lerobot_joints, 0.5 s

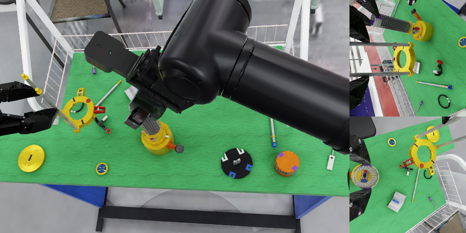R joints -82 -38 73 -109 -95 72 -9, 441 10 246, 20 46 -87, 93 -38 2, 43. L joints -68 83 -57 -135 -70 -54 -20, 423 179 308, 56 -44 -70, 62 78 0, 61. Camera 160 -200 874, 38 19 -91, 10 -98 -16
{"right_j1.pos": -81.7, "right_j2.pos": -37.6, "right_j3.pos": 73.0, "right_j4.pos": -108.7, "right_j5.pos": -95.4, "right_j6.pos": 72.0, "right_j7.pos": -9.2, "right_grip.pos": 45, "left_j1.pos": -68.5, "left_j2.pos": 82.8, "left_j3.pos": -57.4, "left_j4.pos": -135.3, "left_j5.pos": -69.9, "left_j6.pos": -53.6, "left_j7.pos": -20.5, "left_grip.pos": 65}

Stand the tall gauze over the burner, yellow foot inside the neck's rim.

{"right_j1.pos": -83.5, "right_j2.pos": -36.9, "right_j3.pos": 76.0, "right_j4.pos": -107.7, "right_j5.pos": -96.3, "right_j6.pos": 69.8, "right_j7.pos": -9.6, "right_grip.pos": 0, "left_j1.pos": -68.5, "left_j2.pos": 82.8, "left_j3.pos": -57.4, "left_j4.pos": -135.3, "left_j5.pos": -69.9, "left_j6.pos": -53.6, "left_j7.pos": -20.5, "left_grip.pos": 22}
